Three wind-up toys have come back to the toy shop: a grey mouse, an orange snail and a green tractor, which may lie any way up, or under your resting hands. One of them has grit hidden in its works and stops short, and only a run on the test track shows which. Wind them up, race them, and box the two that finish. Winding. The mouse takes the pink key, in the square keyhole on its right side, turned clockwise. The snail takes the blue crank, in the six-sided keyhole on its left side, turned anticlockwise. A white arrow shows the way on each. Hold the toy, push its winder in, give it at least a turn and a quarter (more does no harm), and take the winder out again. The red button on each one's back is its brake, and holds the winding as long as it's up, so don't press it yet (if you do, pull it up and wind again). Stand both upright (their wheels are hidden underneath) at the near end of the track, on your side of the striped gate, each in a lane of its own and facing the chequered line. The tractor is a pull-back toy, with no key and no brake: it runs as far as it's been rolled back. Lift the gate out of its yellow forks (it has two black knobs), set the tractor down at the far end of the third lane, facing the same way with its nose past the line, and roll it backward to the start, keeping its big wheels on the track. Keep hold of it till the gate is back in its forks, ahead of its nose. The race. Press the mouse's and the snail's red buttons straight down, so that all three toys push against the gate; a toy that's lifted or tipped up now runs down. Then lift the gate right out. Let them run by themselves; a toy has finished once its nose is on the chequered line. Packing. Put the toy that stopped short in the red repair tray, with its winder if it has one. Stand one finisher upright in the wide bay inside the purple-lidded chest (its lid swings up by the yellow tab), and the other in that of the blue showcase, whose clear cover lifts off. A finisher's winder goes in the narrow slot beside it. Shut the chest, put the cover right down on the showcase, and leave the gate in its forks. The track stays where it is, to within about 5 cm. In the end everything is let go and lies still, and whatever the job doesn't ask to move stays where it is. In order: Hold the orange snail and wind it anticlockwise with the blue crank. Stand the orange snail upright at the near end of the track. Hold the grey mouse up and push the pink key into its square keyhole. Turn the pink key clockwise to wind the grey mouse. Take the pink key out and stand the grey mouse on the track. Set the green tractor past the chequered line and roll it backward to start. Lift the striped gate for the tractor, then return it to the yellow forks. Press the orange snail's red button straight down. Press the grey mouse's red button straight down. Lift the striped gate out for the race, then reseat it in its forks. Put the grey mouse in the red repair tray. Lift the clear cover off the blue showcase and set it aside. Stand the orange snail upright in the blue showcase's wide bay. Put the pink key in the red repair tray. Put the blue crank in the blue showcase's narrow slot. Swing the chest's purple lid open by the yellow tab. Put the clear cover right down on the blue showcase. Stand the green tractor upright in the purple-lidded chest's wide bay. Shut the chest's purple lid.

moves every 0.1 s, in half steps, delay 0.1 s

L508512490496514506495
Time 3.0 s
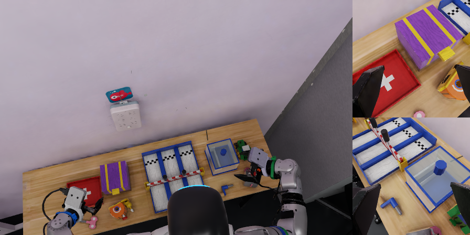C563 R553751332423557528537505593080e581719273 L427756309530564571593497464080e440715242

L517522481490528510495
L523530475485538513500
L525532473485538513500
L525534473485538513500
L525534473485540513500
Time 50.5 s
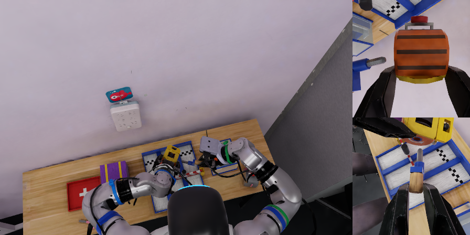C563 R519743331430571498518520596015e576706295 L494744336515570570408484536050e445708292

R502508494
R502506496
R500504496
hold
hold
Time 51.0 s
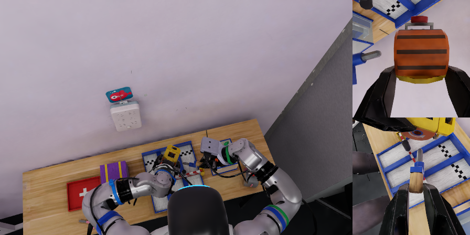C563 R519744330431572497518522596015e577707294 L494744336515570570408484536050e445708292

hold
hold
R511508482500516502490
R522518467500532504490
R526520455500540504490
R522512463504542506490
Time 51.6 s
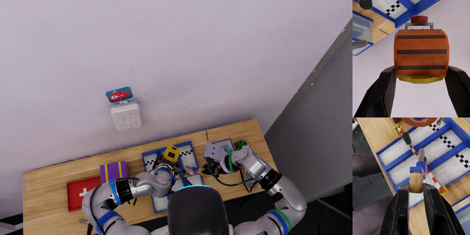C563 R522748325430572503530525592015e580709288 L494744336515570570408484536050e445708292

R524510465504542506490
R526512467504542506490
R527512473506542504490
R525512477506542504490
R527514481504542504490
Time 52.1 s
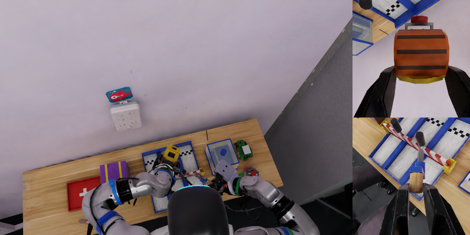C563 R529754316433570525558528577015e586712270 L494744336515570570408484536050e445708292

R525516483504542506490
R527518487504544506490
R527520489502544506490
R528522493502542504490
R530524495502542502490
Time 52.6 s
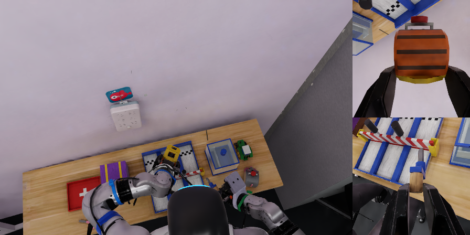C563 R536760311443568546579531552015e584715254 L494744336515570570408484536050e445708292

R530526497500542502490
R532530497500542502490
R532532499498542502490
R532532501498542502490
R528534501496542504490
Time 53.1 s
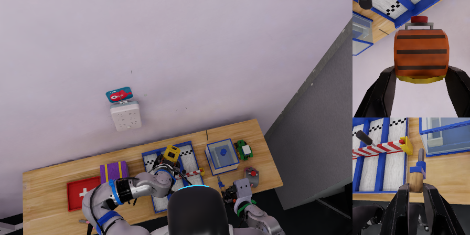C563 R543765313460566563591533523015e579719244 L494744336515570570408484536050e445708292

R526532499496538504490
R518524495496526502490
R510524492496516500490
R504524492496510500490
R502526492496508502490
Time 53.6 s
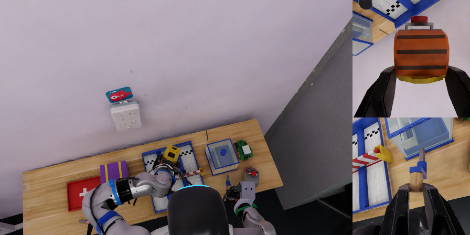C563 R548770314474566570593535501014e573723241 L494744336515570570408484536050e445708292

R500522492498506502490
R498520492498506502490
R496518494498504500490
R496518494498504500490
R496514494
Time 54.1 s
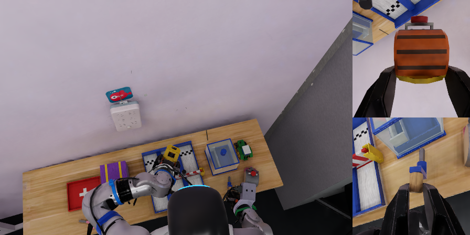C563 R550774314478567571593536495014e571724241 L494744336515570570408484536050e445708292

R494508492
R492504492
R490502492
R490502492
R490502492
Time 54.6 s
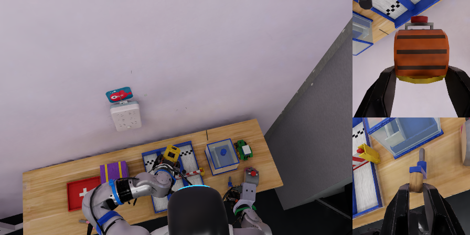C563 R550775314479567571593536493014e570725241 L494744336515570570408484536050e445708292

R492502494
R496500496
R498502496
hold
hold
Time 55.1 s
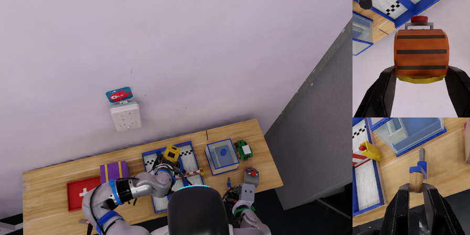C563 R549776314479567571593536494014e570725241 L494744336515570570408484536050e445708292

hold
R502510498500492500490
R504520496502484500490
R504530496500486498490
R502530500502492498490
R494524502
R486522501
